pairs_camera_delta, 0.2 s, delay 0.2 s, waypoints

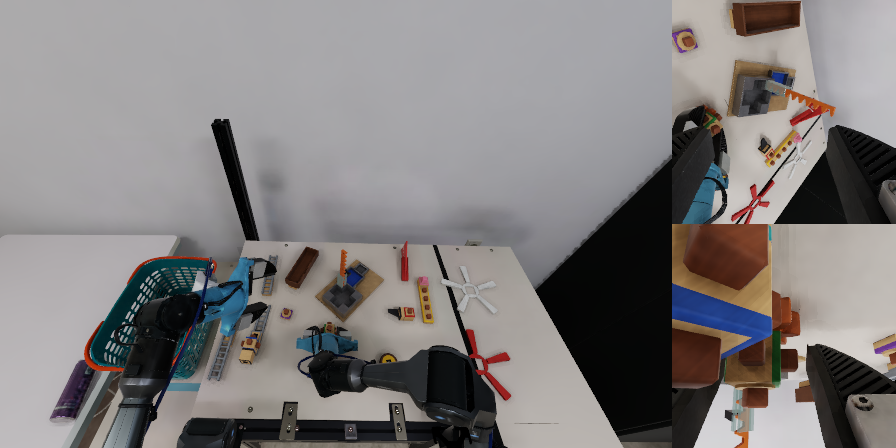R -26 321 825, -2 1 100, -100 -5 -2, 58. L -164 153 647, 40 3 92, 29 -95 -9, 76. Camera 853, 3 -70 -71

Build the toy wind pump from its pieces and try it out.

R: position x=+0 y=+0 z=-36 grip=+1 | L: position x=-4 y=-11 z=+40 rotation rx=+3.3 ry=-2.2 rz=+13.4 grip=-7
